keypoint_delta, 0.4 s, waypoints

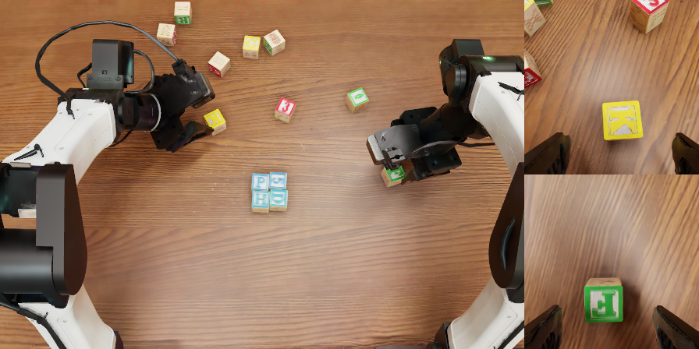R 231 827 293, -32 94 -11, -32 0 95, 58. L -105 826 379, 64 71 30, 42 0 -91, 58. Camera 893, 0 95 31, 100 0 0

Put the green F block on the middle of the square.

R501544496505499494497500501 L500500500503499496499499504
